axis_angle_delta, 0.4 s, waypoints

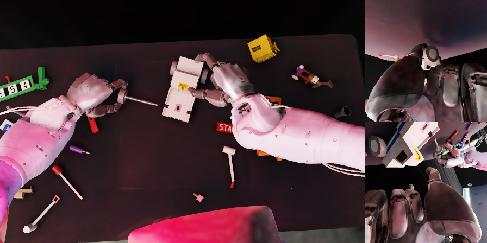R 522 -49 141, 39 60 -70, -91 36 -20, 65, tips -59 -52 201, -57 -130 203, -28 -75 101, -8 -76 93, 11 -84 84. L 525 177 44, 17 -41 -89, 85 -39 34, 41, tips -51 70 197, -50 123 196, -28 79 96, -7 80 91, 12 87 82. Camera 240 24 946, 20 -2 -98, -11 -99 0

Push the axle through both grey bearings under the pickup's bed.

right position: -0.2 0.5 -1.1; rotation: 0.15 0.37 -0.92 0.8; gripper: 6.4
left position: 0.7 -0.5 -0.7; rotation: -0.54 -0.63 -0.56 1.4; gripper: 0.0; index: 0.0 0.0 0.0
